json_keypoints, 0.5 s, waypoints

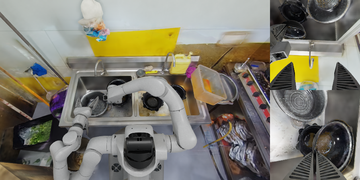R 445 154 264, 48 2 -87, 87 5 48, 4. L 326 337 464, 93 0 -37, -1 100 -4, 119. Camera -133 26 1339, 51 -1 -86, -1 -100 1
{"right": {"points": [387.1, 151.1, 369.1, 434.9, 153.1, 258.4, 455.5, 154.3, 269.9]}, "left": {"points": [213.8, 337.7, 507.7, 324.7, 406.8, 461.2, 326.4, 268.0, 466.7]}}

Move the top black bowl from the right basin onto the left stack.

{"right": {"points": [381.9, 149.7, 276.8, 433.8, 153.0, 168.2, 451.1, 151.7, 178.2]}}
